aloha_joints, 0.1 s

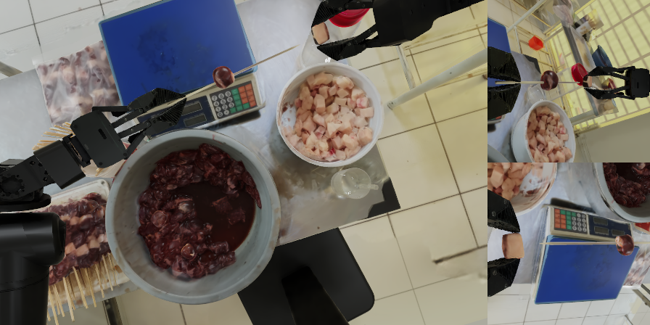R joints -98 -77 96 -122 -29 31 44, 496 -230 286, 40 41 -82, 91 -3 42, 31. L joints -43 46 -43 -93 25 -4 -56, 506 37 287, 13 -93 -35, -91 3 -42, 3. Camera 327 -6 735, 7 -2 -100, -45 -89 -2
[-0.751, 0.802, -0.751, -1.622, 0.430, -0.071, -0.983, 0.03, -1.711, -1.344, 1.679, -2.124, -0.499, 0.532, 0.762, 0.33]

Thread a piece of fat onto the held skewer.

[-0.751, 0.802, -0.751, -1.622, 0.430, -0.071, -0.983, 0.00, -1.698, -1.335, 1.681, -2.120, -0.514, 0.524, 0.738, 0.29]
